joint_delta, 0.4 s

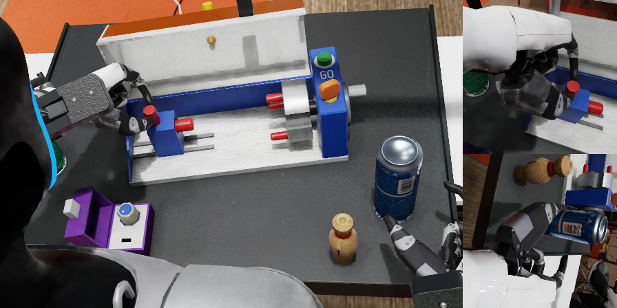R joints 16 -15 -21 26 12 -35 13, 253 -276 92, 81 57 -14, 58 -81 4, 73, tips 11 60 186, 0 150 184, -11 83 117, -28 85 117, -46 87 119. L joints -47 50 -50 1 -15 34 -1, 391 77 93, 14 -57 -81, -99 -13 -8, 17, tips 6 -86 182, -4 -121 179, -16 -83 118, -33 -83 117, -51 -87 118. Camera -117 -199 740, 55 19 -81, 11 -98 -16

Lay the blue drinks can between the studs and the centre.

R472512496550504486494507t500500500i500500500m500500500 L500500500500500500500483t500500500i500500500r500500500
